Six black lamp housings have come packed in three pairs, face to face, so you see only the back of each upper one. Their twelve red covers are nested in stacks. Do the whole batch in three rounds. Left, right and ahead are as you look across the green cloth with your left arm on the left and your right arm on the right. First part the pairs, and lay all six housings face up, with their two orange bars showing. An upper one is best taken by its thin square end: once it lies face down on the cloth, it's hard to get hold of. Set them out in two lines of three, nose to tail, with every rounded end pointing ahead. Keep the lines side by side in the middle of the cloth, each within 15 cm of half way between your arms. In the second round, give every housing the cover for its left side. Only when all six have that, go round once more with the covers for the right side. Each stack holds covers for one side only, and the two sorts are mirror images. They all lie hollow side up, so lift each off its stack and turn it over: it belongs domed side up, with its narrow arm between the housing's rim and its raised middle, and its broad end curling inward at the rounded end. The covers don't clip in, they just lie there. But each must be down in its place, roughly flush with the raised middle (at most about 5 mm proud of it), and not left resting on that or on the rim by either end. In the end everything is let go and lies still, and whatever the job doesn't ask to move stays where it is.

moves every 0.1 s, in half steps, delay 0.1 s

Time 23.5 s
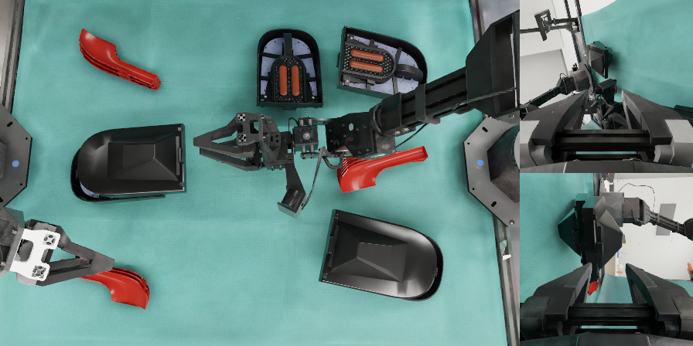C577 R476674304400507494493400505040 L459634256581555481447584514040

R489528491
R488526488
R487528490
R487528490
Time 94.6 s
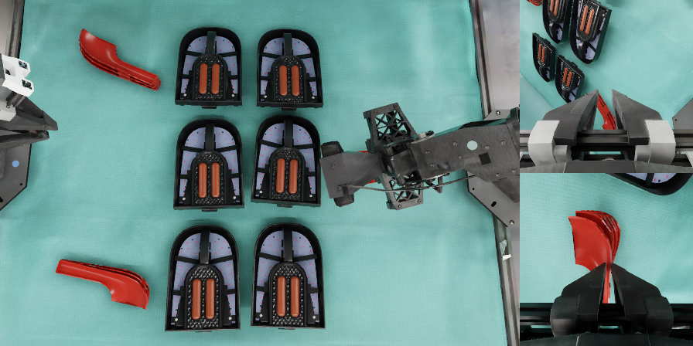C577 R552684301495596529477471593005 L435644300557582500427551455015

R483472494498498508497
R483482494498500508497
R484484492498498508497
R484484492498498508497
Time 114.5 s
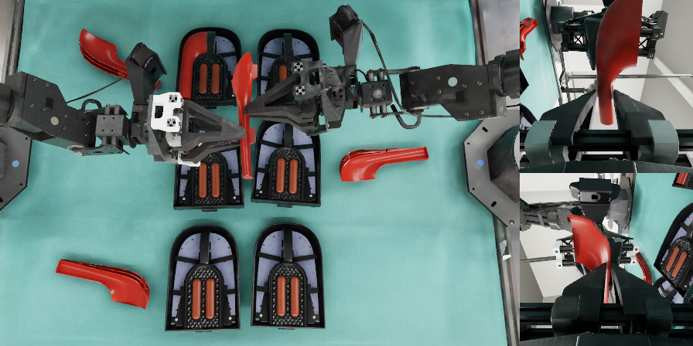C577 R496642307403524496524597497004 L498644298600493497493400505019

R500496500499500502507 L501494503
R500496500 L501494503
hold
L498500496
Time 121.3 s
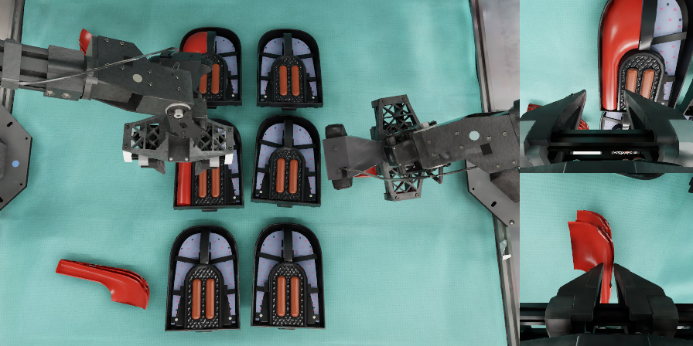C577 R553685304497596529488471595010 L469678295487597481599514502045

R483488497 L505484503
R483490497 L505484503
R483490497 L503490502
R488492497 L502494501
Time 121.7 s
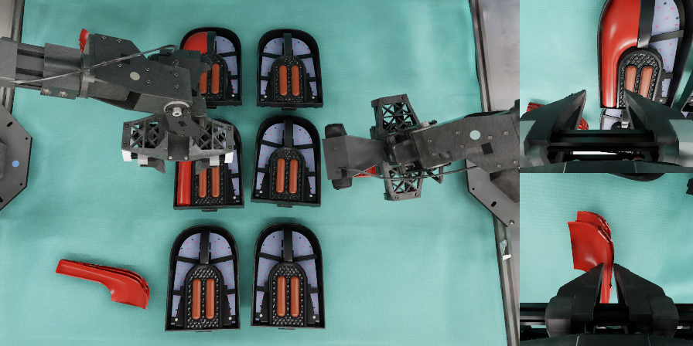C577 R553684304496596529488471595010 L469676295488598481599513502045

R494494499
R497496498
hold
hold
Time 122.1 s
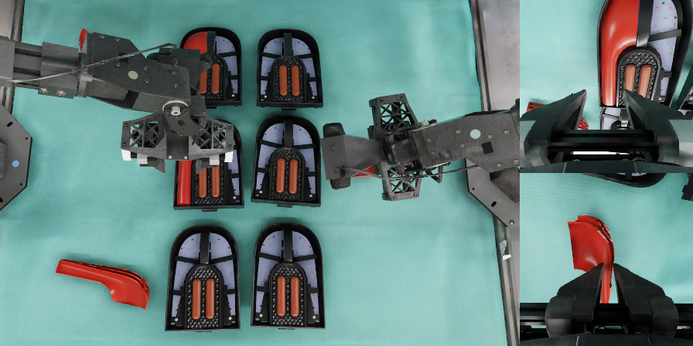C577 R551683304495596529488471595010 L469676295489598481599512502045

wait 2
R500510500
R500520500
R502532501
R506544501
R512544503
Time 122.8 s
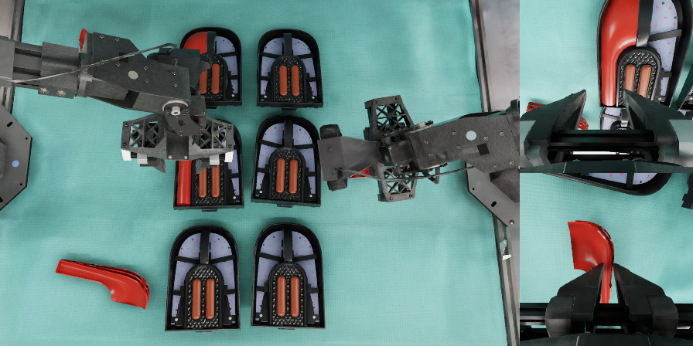C577 R550685303492596528488471595010 L469676295489598481599512502045

R514540504
R514528504
R515520502
R517516503
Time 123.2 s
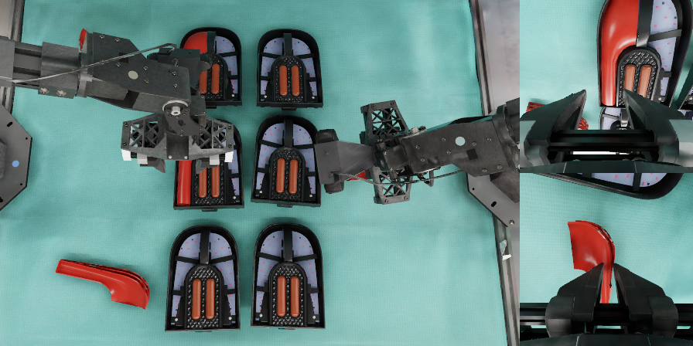C577 R549689303492596528488471595010 L469676295489598481599512502045

R517514503
R517514503500502496514
R517514503500502496505
R512510503
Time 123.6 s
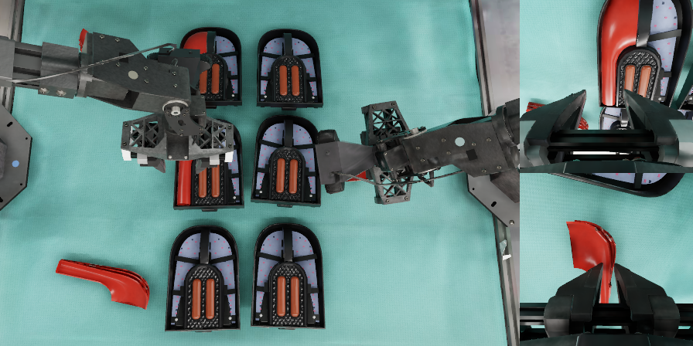C577 R550690303493596528488471595015 L469676295489598481599512502045

R508506502
R508506502
R506504501
R506504501
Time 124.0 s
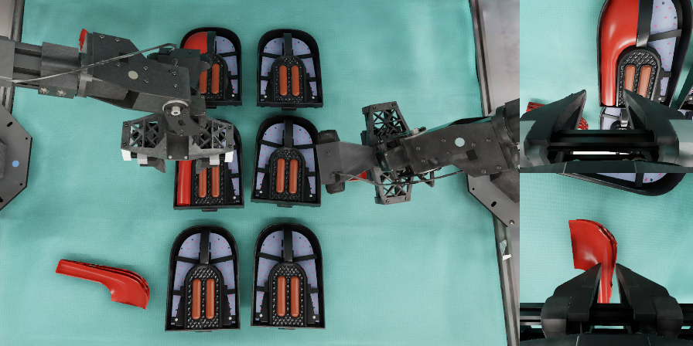C577 R550690303493596528488471595015 L469676295489598481599512502045

R506484501
R506464501
R512448496501500498510
R509436489501500503510
R505450484499498506522
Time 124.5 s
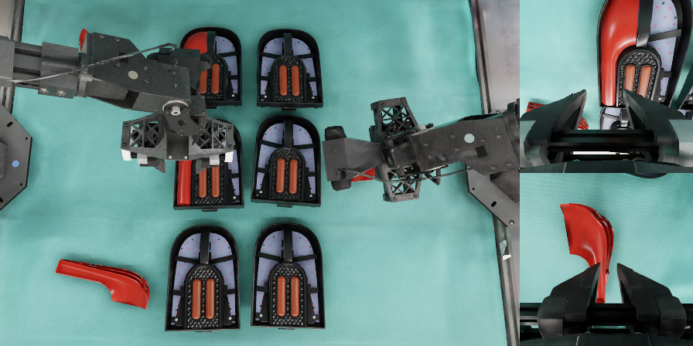C577 R555685304498595530490470595024 L469676295489598481599512502045

R503466480499496506517
R501478482497496505509
R505482484
R507486485498496503510
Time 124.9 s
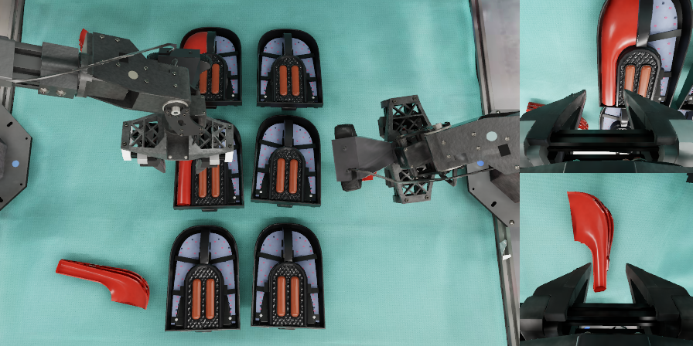C577 R556681302496596529490471595040 L469676295489598481599512502045

R509488485499496502510
R508488484499496502506
R503490488
R498492492
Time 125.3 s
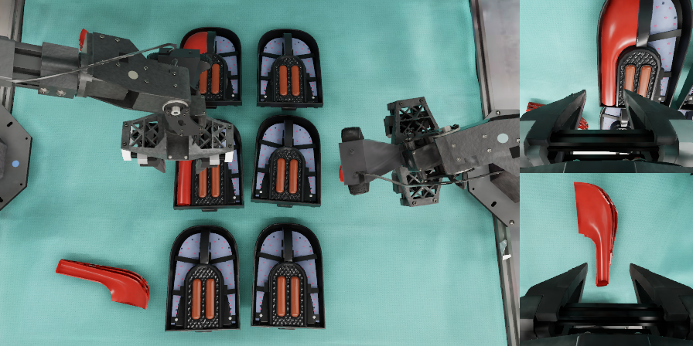C577 R558680301496596529489471595050 L469676295489598481599512502045

R497494493
R495494492
R495494492
R495494492
R496496495
R498496496
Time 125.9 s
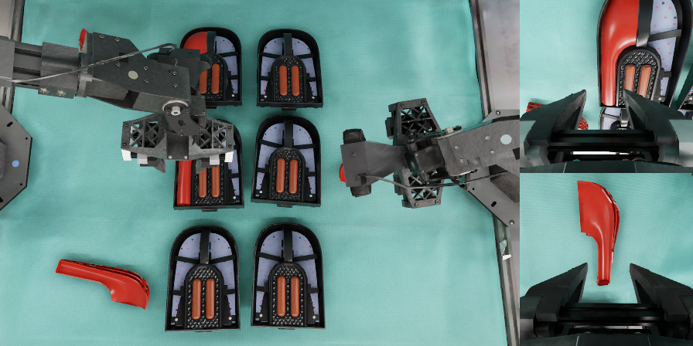C577 R558680300496596529488471595050 L469676295489598481599512502045

R498496499
R497498498
hold
hold
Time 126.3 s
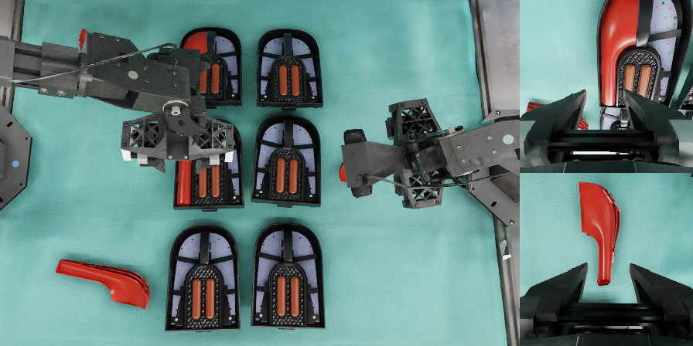C577 R558679300495596528488471595050 L469676295489598481599512502045

R489508503502500501491
R478518505501500503491
R463534510500500500479
R455542517500502500484
R466530517500504500491
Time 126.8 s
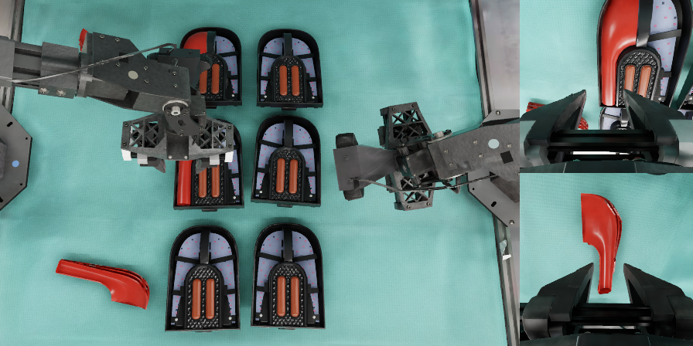C577 R554683300495596528487471595031 L469676295489598481599512502045

R482528515
R488530512
R491526511
R498518511
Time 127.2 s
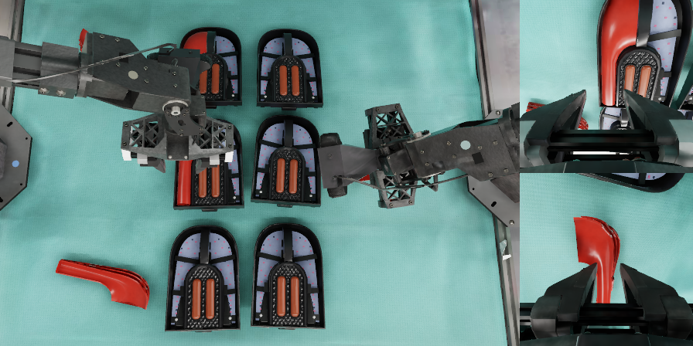C577 R551688302494596528488471595026 L469676295489598481599512502045

R503510511
R505508510
R506506509
R506506509
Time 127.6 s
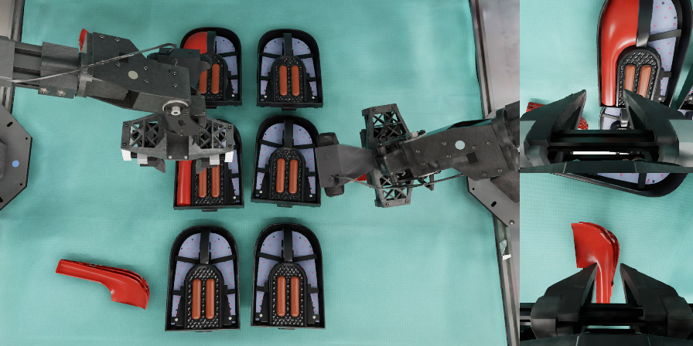C577 R550689302494596528488471595026 L469676295489598481599512502045

R506506509501502498474
R507506507501502498474
R506504506501502498487
R507504504
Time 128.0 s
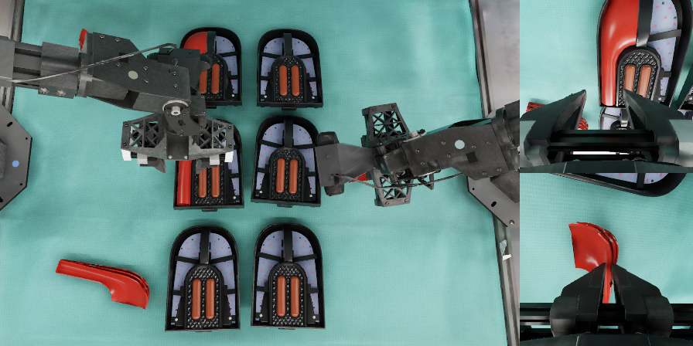C577 R550689302493596528489471595005 L469676295489598481599512502045

R507504504
R505504503
R502488504
R502472504
R503456502
R494446499
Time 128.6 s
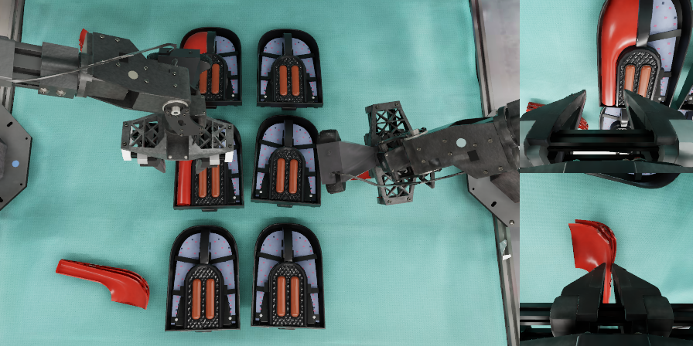C577 R552688303497596529489471595005 L469676295489598481599512502045

R489458495
R486474496
R486484496499498506496
R486486496499498506496
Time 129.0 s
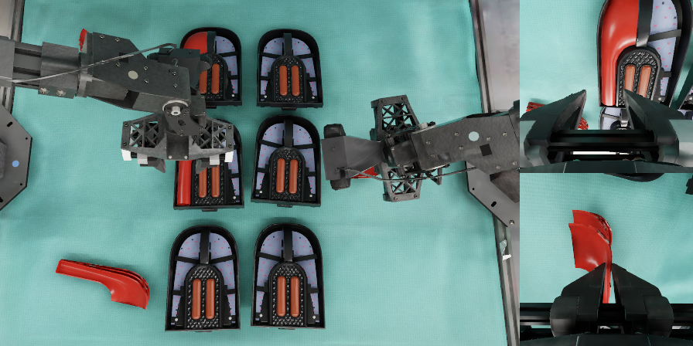C577 R553684303497596529489471595005 L469676295489598481599512502045

R486486496
R486488496
R488490497
R492494498
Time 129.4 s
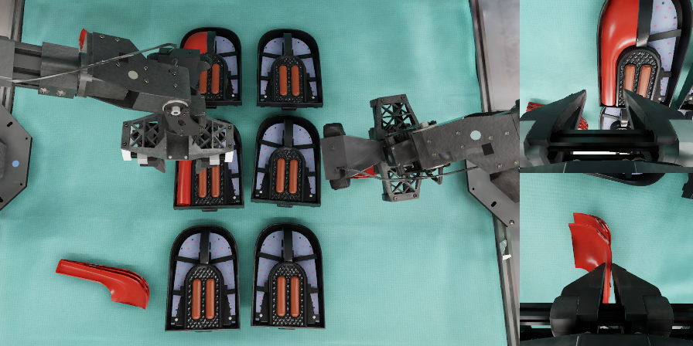C577 R552683303495596529489471595005 L469676295489598481599512502045

R497496498
hold
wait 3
R499492497491508504496 L507486500501500487500
R499486497481516507496 L518472501503500472500
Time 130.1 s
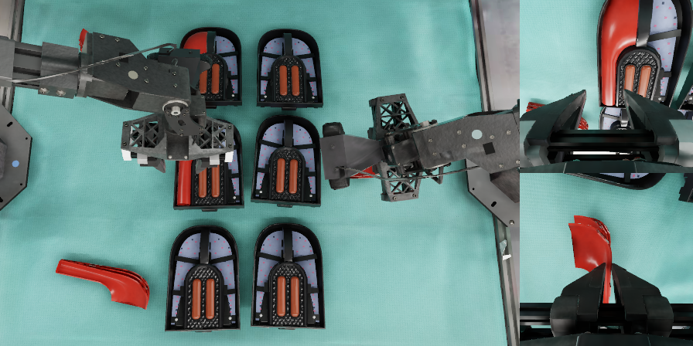C577 R551682303494596528490471595005 L470675295490598482599511502045

R489468498466532517496 L528456503505498449500
R479456499456544527496 L535448505507496434500
R463448508457554537496 L542448507510494426500
R448446515461558544496 L548454510511494425500
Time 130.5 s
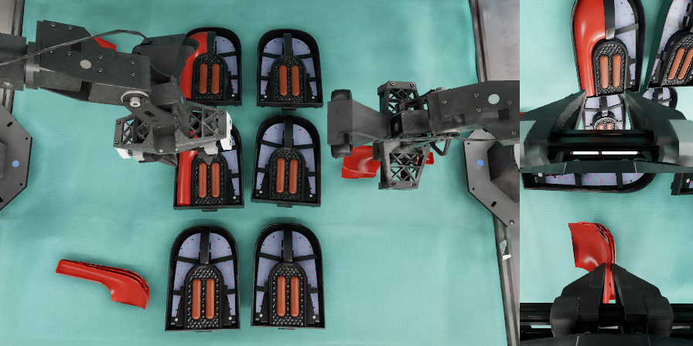C577 R547675302484598508515494599005 L477666297528595486596473506045

R436446529471558548496 L551460512514494424500
R432450538475562548496 L551464517515492422500
R427454551480564549496 L544464515515494422500
R426456560484564549496 L538464514515494422500
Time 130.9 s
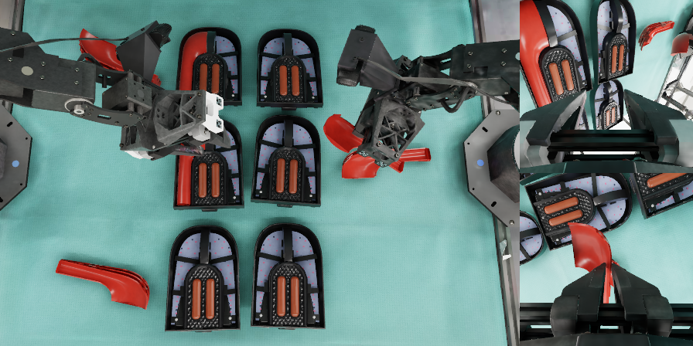C577 R537667307462592503544515588005 L486659299565576494576436508045

R425458565485562552496 L526460507515496422500
R423460565487560553496 L513460501512498423500
R422464555481556554496 L495456485512506423500
R423472546478548555496 L480456479509510424500
